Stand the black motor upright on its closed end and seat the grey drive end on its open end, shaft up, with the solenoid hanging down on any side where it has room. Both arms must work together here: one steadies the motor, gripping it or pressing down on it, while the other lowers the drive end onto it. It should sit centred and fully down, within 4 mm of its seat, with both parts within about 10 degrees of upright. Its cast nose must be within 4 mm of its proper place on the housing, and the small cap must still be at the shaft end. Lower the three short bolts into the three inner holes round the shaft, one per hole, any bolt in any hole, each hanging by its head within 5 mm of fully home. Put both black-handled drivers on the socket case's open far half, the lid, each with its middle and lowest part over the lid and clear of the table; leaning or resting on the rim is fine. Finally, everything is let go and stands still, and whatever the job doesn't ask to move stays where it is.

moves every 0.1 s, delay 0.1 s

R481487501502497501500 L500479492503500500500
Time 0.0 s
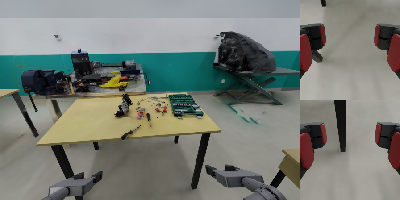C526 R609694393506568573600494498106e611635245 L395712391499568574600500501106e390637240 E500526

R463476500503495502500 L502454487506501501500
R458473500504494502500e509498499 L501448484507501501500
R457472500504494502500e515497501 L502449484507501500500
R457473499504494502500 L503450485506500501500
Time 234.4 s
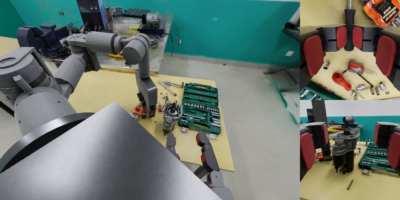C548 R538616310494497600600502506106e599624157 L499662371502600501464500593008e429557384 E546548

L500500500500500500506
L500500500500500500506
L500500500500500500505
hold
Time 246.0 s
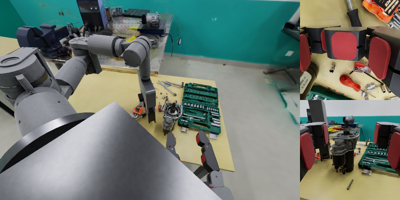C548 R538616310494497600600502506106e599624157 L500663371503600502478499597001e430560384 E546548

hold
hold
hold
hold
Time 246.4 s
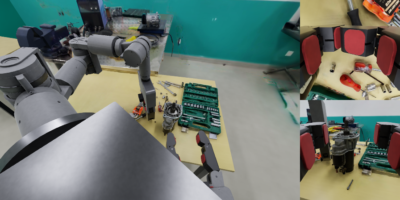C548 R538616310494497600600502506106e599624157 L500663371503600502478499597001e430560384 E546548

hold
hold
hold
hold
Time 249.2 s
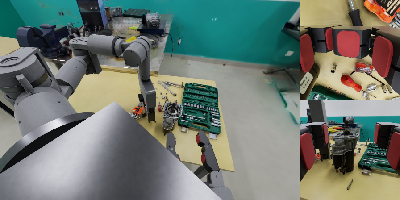C548 R538616310494497600600502506106e599624157 L500664370503600502478499597001e430560384 E546548

hold
hold
hold
hold
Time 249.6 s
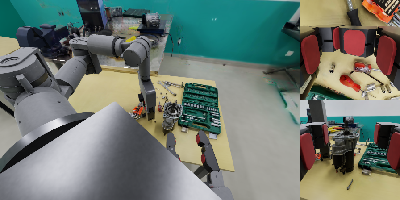C548 R538616310494497600600502506106e599624157 L500663371503600502478499597001e430560384 E546548

hold
hold
hold
hold
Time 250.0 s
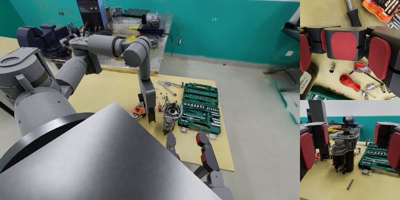C548 R538616310494497600600502506106e599624157 L500664370503600502478499597001e430560384 E546548

hold
hold
hold
hold
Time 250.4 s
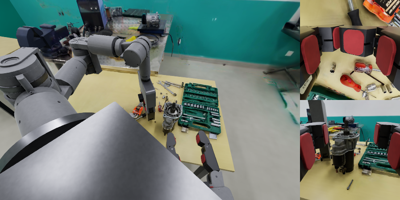C548 R538616310494497600600502506106e599624157 L500664370503600502478499597002e430560384 E546548

hold
hold
hold
hold
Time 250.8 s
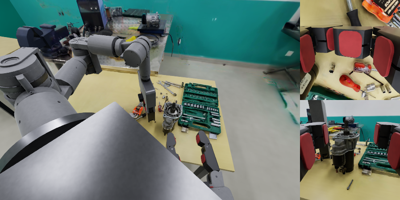C548 R538616310494497600600502506106e599624157 L500664371503600502478498597000e430560384 E546548

hold
hold
hold
hold
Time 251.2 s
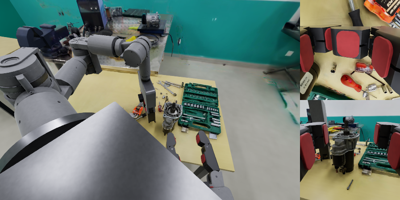C548 R538616310494497600600502506106e599624157 L500664370503600502478499597001e430560384 E546548

hold
hold
hold
hold
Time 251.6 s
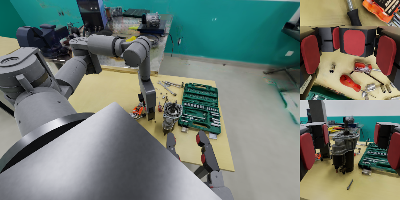C548 R538616310494497600600502506106e599624157 L500664371503600502478499597001e430560384 E546548

hold
hold
hold
hold
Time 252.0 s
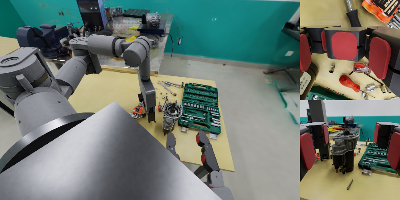C548 R538616310494497600600502506106e599624157 L500664370503600502478499597001e430560384 E546548

hold
hold
hold
hold
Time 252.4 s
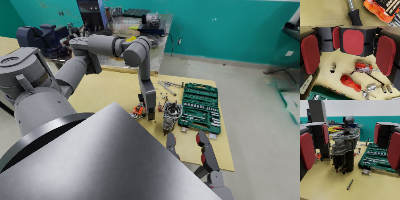C548 R538616310494497600600502506106e599624157 L500664371503600502478499597001e430560384 E546548

hold
hold
hold
hold
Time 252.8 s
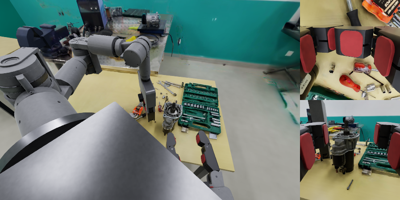C548 R538616310494497600600502506106e599624157 L500664371503600502478499597000e430560384 E546548

hold
hold
hold
hold
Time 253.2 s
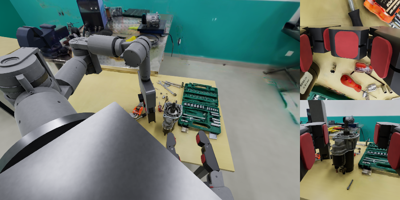C548 R538616310494497600600502506106e599624157 L500664370503600502478499597001e430560384 E546548

hold
hold
hold
hold
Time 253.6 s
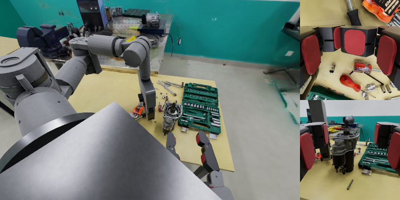C548 R538616310494497600600502506106e599624157 L500664371503600502478499597001e430560384 E546548

hold
hold
hold
hold
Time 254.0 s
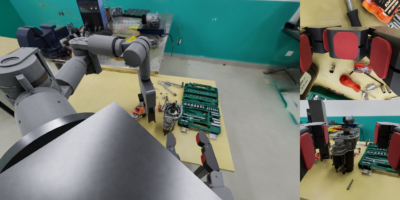C548 R538616310494497600600502506106e599624157 L500664370503600502478499597001e430560384 E546548

hold
hold
hold
hold
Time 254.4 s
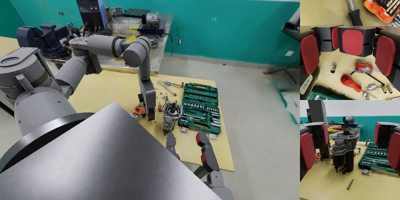C548 R538616310494497600600502506106e599624157 L500664370503600502478499597001e430560384 E546548

hold
hold
hold
hold
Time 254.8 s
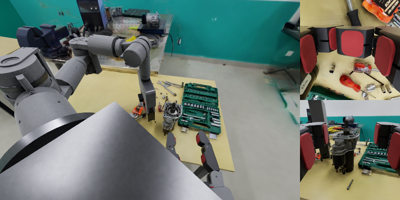C548 R538616310494497600600502506106e599624157 L500664371503600502478499597000e430560384 E546548

hold
hold
hold
hold
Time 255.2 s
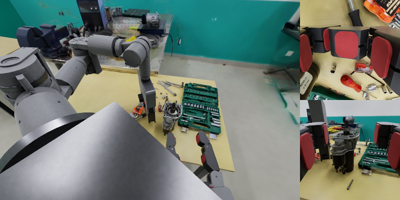C548 R538616310494497600600502506106e599624157 L500664370503600502478499597001e430560384 E546548

hold
hold
L500491501
L500482500
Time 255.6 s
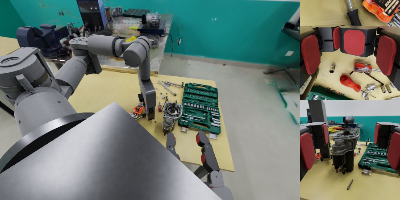C548 R538616310494497600600502506106e599624157 L500663371502600502478499597001e430559384 E546548

L493472502500500500540
L486465505500500500540
L476466501503505501540
L468468497506510503526
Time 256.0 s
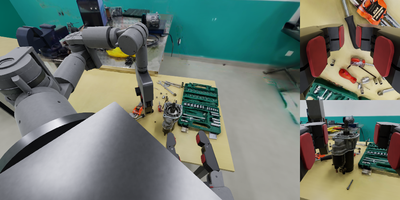C548 R538616310494497600600502506106e599624157 L495651371502600503478498598050e428555384 E546548

L466469498508511503525
L466470498508511503511e497502500
L466469497508511503510e529548500
L466470497508511503513
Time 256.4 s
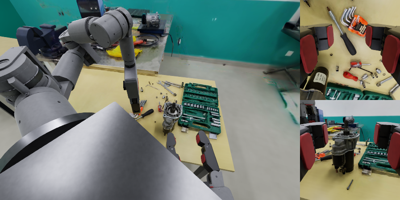C548 R538616310494497600600501506106e599625157 L482637371500599514495486599081e426553384 E546548

R500503500e500505500 L481485498504507501510
Re502495500 L494498500501503501513e519521496
R500495500e501490500
R500492500e501492500
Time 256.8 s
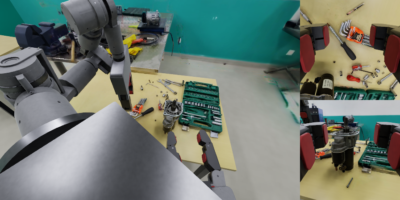C549 R534619305495497600600502505106e594630151 L471633365498598519505481598096e436569379 E546548

R500496500 Le494494501
L500500500500500500500
hold
L500500500500500500506
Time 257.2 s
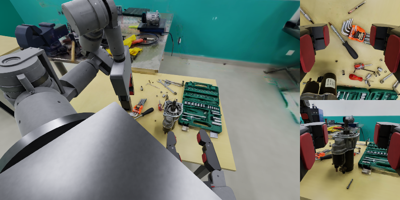C548 R538619303496497600600501504106e596630149 L475634363499598518507482598097e441570378 E546548

hold
hold
L500499500500500500506
hold
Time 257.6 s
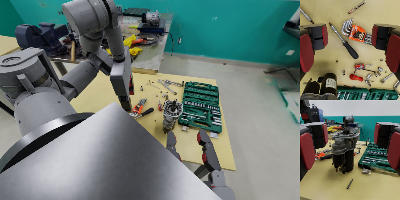C548 R538619303496497600600501504106e596630149 L475634363499598518508482598099e441571378 E546548

hold
L500500500500500500505
hold
hold
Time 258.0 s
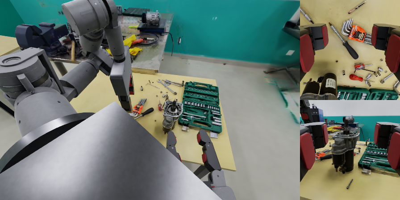C548 R538619303496497600600501504106e596630149 L475634363499598518508482598096e441571378 E546548

hold
hold
hold
hold
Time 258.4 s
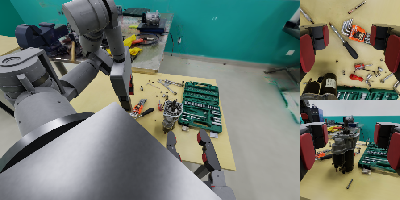C548 R538619303496497600600501504106e596630149 L475634363499598518508482598094e441571378 E546548

L500499500500500500506
hold
hold
L500500500500500500505
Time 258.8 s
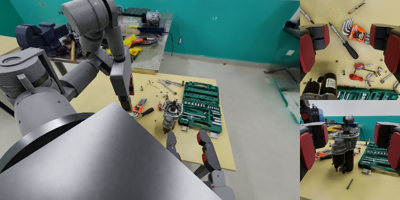C548 R538619303496497600600501504106e596630149 L475634363499598518508482598097e441571378 E546548

hold
hold
L500499500500500500506
hold
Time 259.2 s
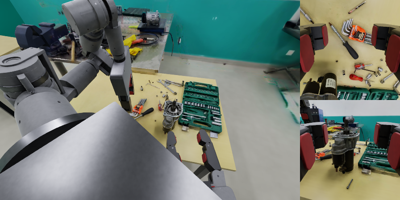C548 R538619303496497600600501504106e596630149 L475634363499598518508482598100e441571378 E546548

hold
hold
hold
hold
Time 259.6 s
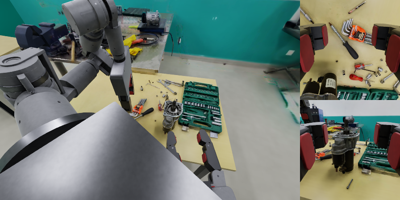C548 R538619303496497600600501504106e596630149 L475634363499598518508482598097e441571378 E546548

hold
hold
hold
hold
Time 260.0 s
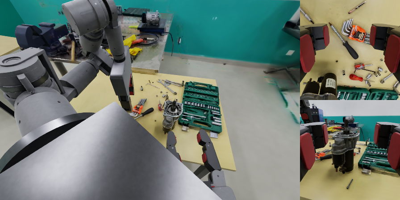C548 R538619303496497600600501504106e596630149 L475634363499598518508482598095e441571378 E546548

L500500500500500500505
hold
hold
L500499500500500500505
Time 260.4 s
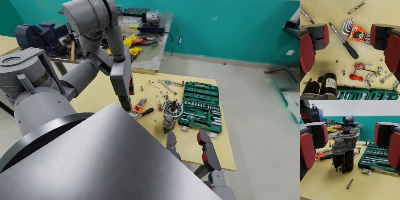C548 R538619303496497600600501504106e596630149 L475634363499598518508482598098e441571378 E546548

hold
hold
L500500500500500500506
hold
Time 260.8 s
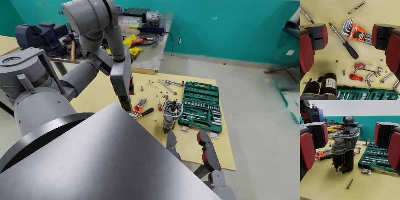C548 R538619303496497600600501504106e596630149 L475634363499598518508482598100e441571378 E546548

hold
L500500500500500500506
hold
hold
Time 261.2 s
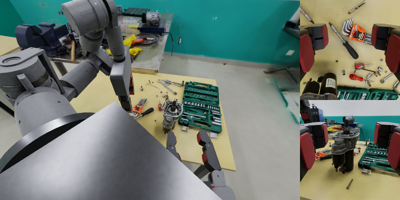C548 R538619303496497600600501504106e596630149 L475634363499598518508482598096e441571378 E546548

L500499500500500500505
hold
hold
hold
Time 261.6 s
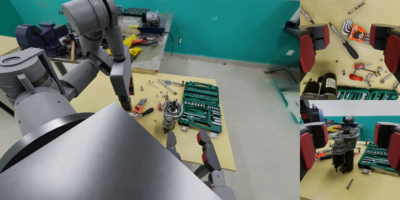C548 R538619303496497600600501504106e596630149 L475634363499598518508482598095e441571378 E546548

hold
hold
hold
L500500500500500500505
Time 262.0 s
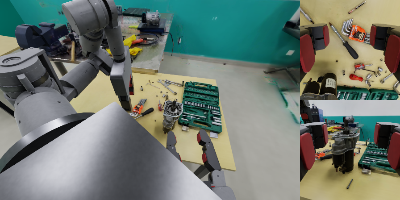C548 R538619303496497600600501504106e596630149 L475634363499598518508482598097e441571378 E546548

hold
hold
L500500500500500500506
hold
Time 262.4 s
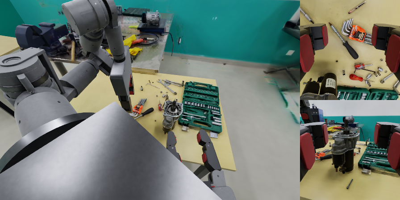C548 R538619303496497600600501504106e596630149 L475634363499598518508482598099e441571378 E546548

hold
L500499500500500500506
L498499501e498498500
L494498503499496501500e493497501
